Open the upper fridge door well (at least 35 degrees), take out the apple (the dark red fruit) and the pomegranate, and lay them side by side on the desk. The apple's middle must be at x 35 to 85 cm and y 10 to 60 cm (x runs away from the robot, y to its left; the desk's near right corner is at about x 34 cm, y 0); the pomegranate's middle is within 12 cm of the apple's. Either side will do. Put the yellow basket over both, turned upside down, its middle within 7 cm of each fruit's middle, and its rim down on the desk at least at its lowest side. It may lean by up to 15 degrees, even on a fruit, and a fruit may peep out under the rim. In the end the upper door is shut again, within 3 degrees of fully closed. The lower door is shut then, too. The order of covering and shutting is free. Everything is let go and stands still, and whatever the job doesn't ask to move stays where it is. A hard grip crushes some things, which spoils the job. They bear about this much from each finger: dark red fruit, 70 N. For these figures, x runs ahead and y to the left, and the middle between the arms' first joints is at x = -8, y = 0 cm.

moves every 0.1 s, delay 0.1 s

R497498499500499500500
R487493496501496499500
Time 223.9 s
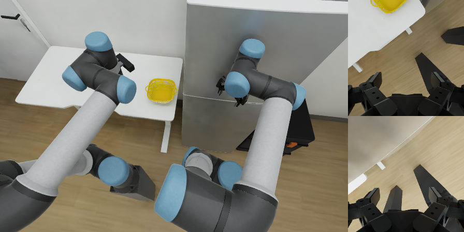C562 R565676365498600498571500430085 L441671372500600502571501429085

R471486490503492499500
R453477481504486498500
R435468470506480497500
R420461456508474497500
R410455439510469497500
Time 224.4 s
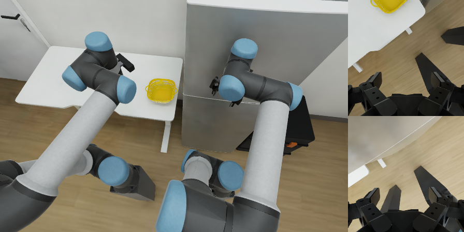C562 R555671362500600501578501438085 L441671372500600502571501429085

R406451420512464498500
R428462432510472498500
R432462417511469499500
R438463401512466500500
R444462380513461501500
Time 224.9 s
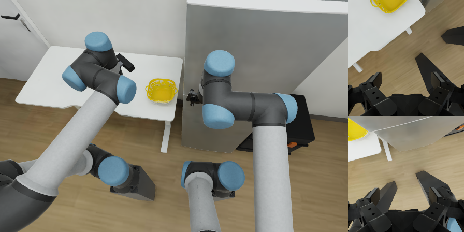C562 R531658341500599512594504466085 L441671372500600502571501429085

R459470400510469501500
R472472388511466502500
R487476380512464503500
R502478369513461504500
R508484395510469504500
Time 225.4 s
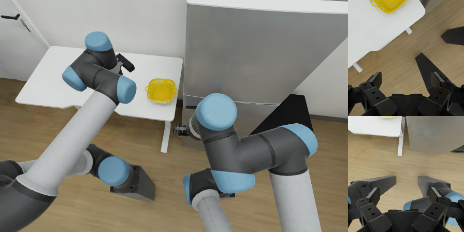C562 R519648308492597523600508502085 L441671372500600502571501429085

R523488395510468505500
R536493399509468506500
R549496400509466507500
R559500405509466507500
R564503418508468507500
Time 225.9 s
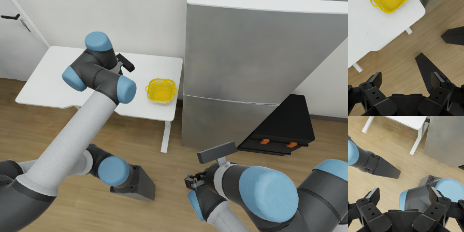C562 R526644275477593528592511538085 L441671372500600502571501429085

R563505433507472507500
R555506449505477506500
R542506465504483504500
R528505479502489503500
R517503488501493501500
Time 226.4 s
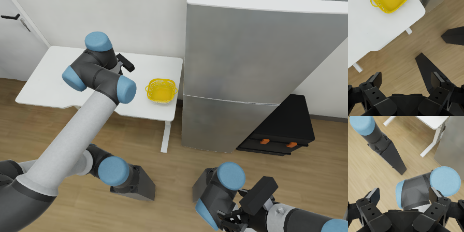C562 R543645256463589526577514562085 L441671372500600502571501429085

R509502494501496501500
R505502497
R503501498
R502501499
hold
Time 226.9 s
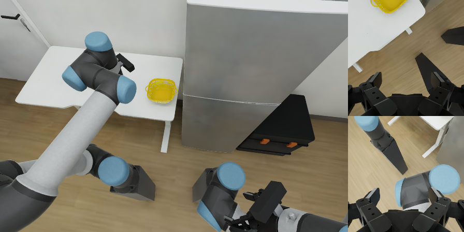C562 R547645254461589525574514565085 L441671372500600502571501429085

hold
L503500500500501499500
L511498502499503496500
L524495505498507490500
L540491508498511484500
L556485512498516478500
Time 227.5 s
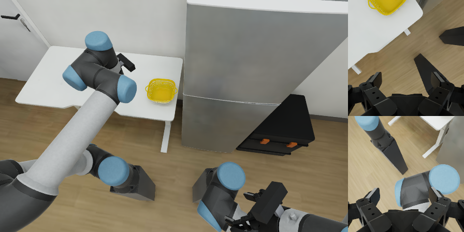C562 R547645254461588525574514566085 L444671373503600501569499428085

L570478516499521471500
L582470519500525466500
L589461522502528461500
L593452524505531458500
L593444525508532456500
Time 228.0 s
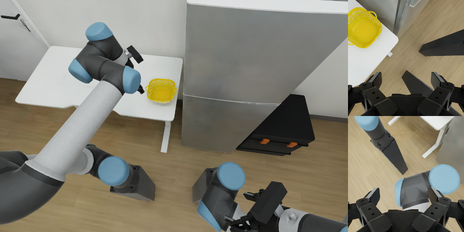C562 R547645254461589525574514566085 L465664378533594496548480415085

L590437525511532454500
L583432524514532454500
L574429522516530455500
L564430520517528457500
L552434518517524461500
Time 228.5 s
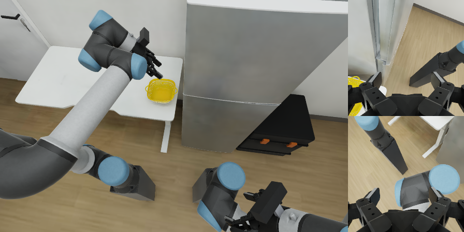C562 R547645254461589525574514566085 L491646385570571489506478403085

L541441515516520466500
L530450512513516472500
L521463509510511479500
L512476506507507487500
L507486504504504492500
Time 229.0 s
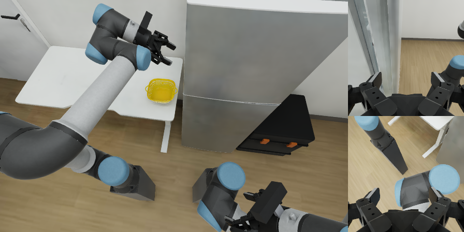C562 R547645254461589525574514566085 L504629390587547482482496402085

L503492502502502496500
L501496502
L500498501
hold
hold
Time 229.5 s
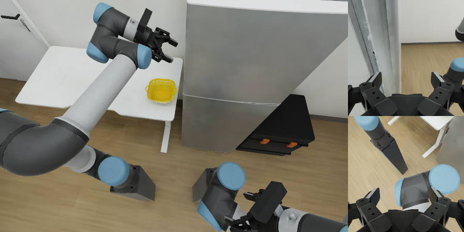C562 R547645254461589525574514566085 L505627390588543481479499402085

hold
L506500500
L512500499
L518500498
L522500497
L524501497
L525502496
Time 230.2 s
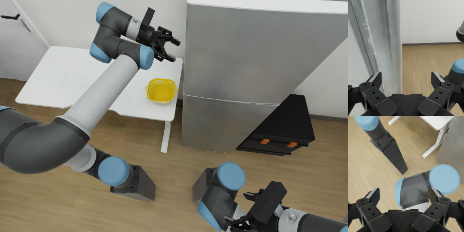C562 R547645254461589525574514566085 L508626391589542481479500402085

L526503496500501500500
L522503496
L515503491
L509504485
L504504480500500501500
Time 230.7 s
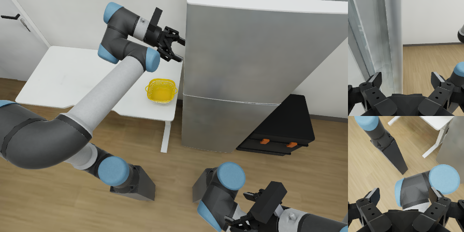C562 R547645254461589525574514566085 L515626390589542481479500402085

L501504477
L499503475500499502500
L498503474
L498503473
L497503473
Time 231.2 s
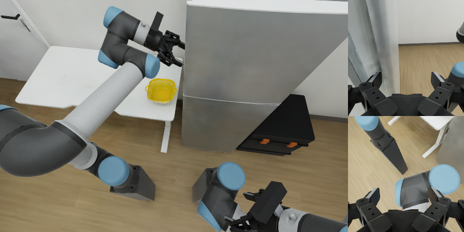C562 R547645254461589525574514566085 L515626384588543482479500402085

L498503477
L498502477500499501500
L499502477
L499502475501499502500
L500503474
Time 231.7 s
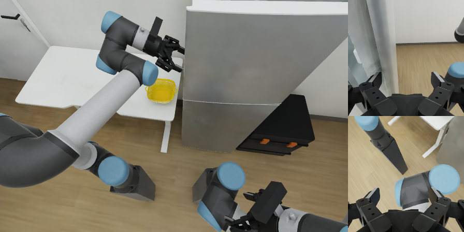C562 R547645254461589525574514566085 L514626377588544482480500402085

L500503473
L500503473
L499503473500499502500
L499503473
L499503477
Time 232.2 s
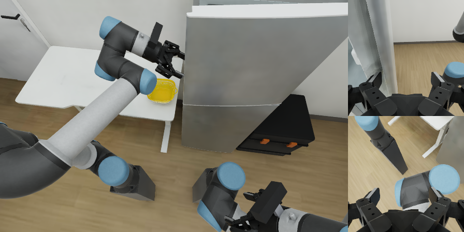C562 R547645254461589525574514566085 L514626370588545483481501402085

L500503477
L501503477
L501503476
L501503475500499501500
L501503474
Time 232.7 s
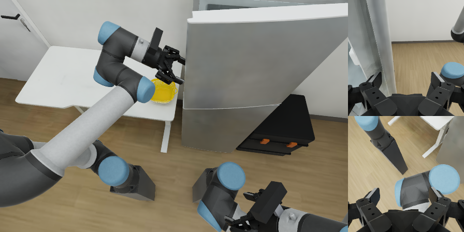C562 R547645254461589525574514566085 L514627363587546484482501402085

L502503473
L502503473500499502500
L502503473
L501503478
L502503478
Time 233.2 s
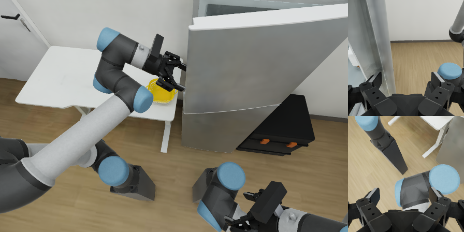C562 R547645254461589525574514566085 L515627356587547485483500402085

L502503478500499501500
L503503476
L503503475500499502500
L504503474
L504503474
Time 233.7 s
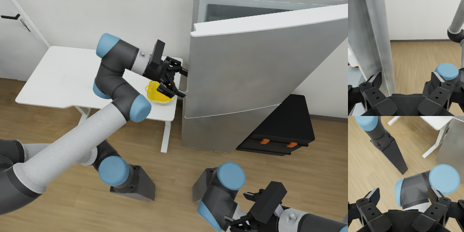C562 R547645254461589525574514566085 L516627349587548486484500401085

L504503474
L504503474500499501500
L503503478
L504503478
L504503478500499501500
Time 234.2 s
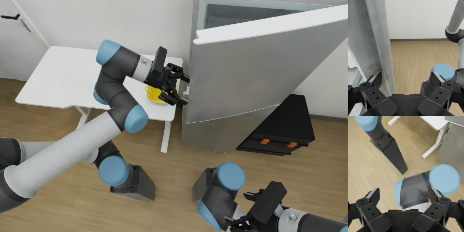C562 R547645254461589525574514566085 L517627342586549486484500401085

L505503477
L505503476500499502500
L506503475
L506503475
L506503475
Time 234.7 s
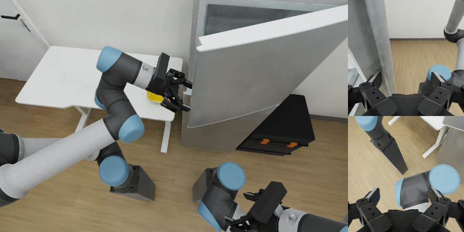C562 R547645254461589525574514566085 L519627336586549487485500401085

L506503475500499502500
L504503481
L505503481
L505504481
L507504479
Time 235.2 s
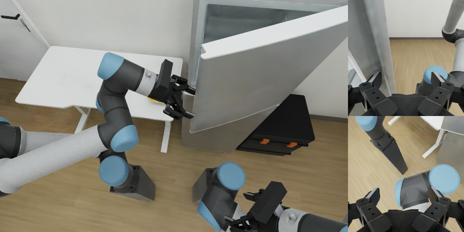C562 R547645254461589525574514566085 L521627329585551488486500401085

L507504477500499501500
L508504476
L508503476500499502500
L508503476
L508503476
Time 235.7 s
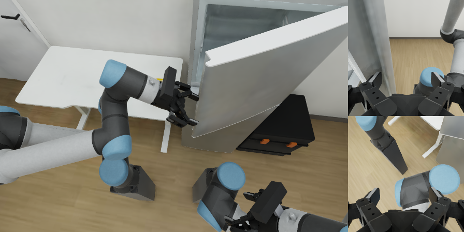C562 R547645254461589525574514566085 L524627323585551489487500401085

L508503476
L509503476500499502500
L510504477
L510504477
L510504477
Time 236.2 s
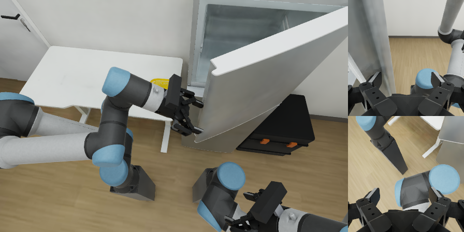C562 R547645254461589525574514566085 L527627316584553489488500401085

L510504477501499501500
L510504477
L510504477501499502500
L508503482
L508503483
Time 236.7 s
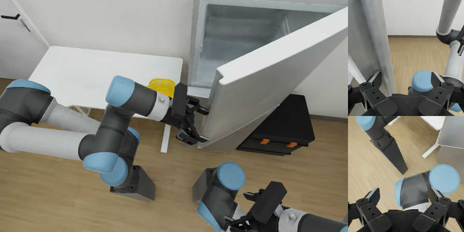C562 R547645254461589525574514566085 L530628309584553491489500401085

L509502483
L510501481500499501500
L511501480
L512501479
L512501478
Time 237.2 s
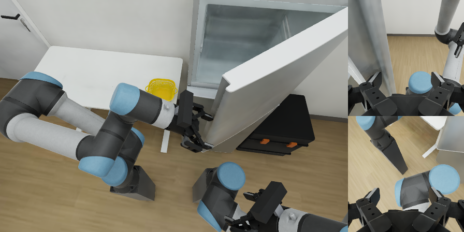C562 R547645254461589525574514566085 L533628304583555491489501401085

L512501478500499501500
L513500478
L510500483
L510500483
L511500483500499501500
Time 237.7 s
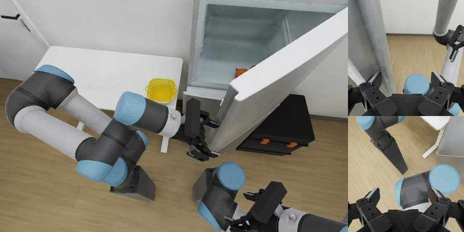C562 R547645254461589525574514566085 L537628298583555492490500400085

L512501482
L513501480
L514501480500499502500
L515501479
L515501479
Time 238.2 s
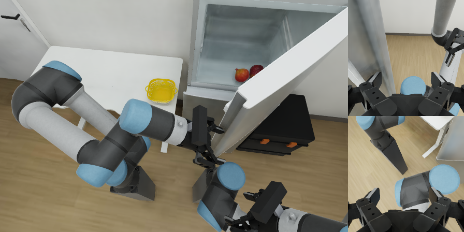C562 R547645254461589525574514566085 L540628293582556493491500400085

L515501479
L511500484
L503499492
L495497500
L488495506
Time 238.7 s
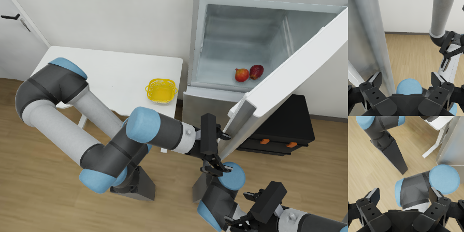C562 R547645254461589525574514566085 L544628288582557493491500400085

L484494510
L482494511
L484495510
L473476508
L462457505
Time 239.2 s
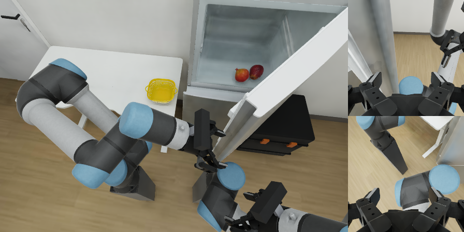C562 R547645254461589525574514566085 L540627291582557493491500400085

L467459503
L474468502
L485480502
L492490502
L496495501
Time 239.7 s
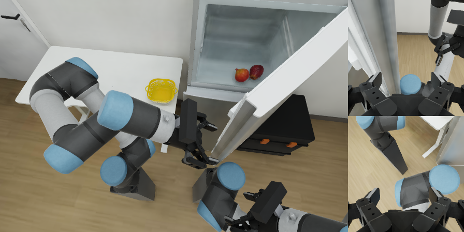C562 R547645254461589525574514566085 L532617292582557493492500400085

L498498501
hold
hold
hold
hold
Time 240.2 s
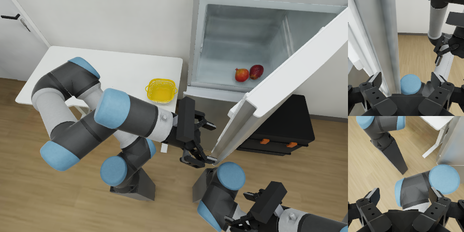C562 R547645254461589525574514566085 L531616292582557493492500400085

hold
L501502501501499501500
L502505505502499501500
L505509511504498503500
L507514519506498504500
L510520528509497505500
L512526538510497506500
L513531548512497507500
L513535558512497508500
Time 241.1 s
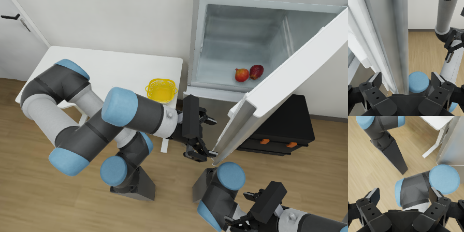C562 R547645254461589525574514566085 L533620298580560499494506400085

L512538568513497508500
L510541577512497509500
L506543585512497508500
L500544592511497508500
L493544597510497507500
